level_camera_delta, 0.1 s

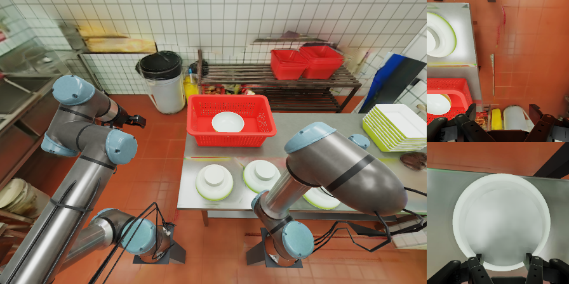R 609 852 438, 0 100 0, -100 0 -7, 65. L -344 501 494, 0 88 47, -100 -1 2, 88. Camera 932, 0 78 63, 100 1 0

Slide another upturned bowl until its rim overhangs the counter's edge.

R502499476500500500501
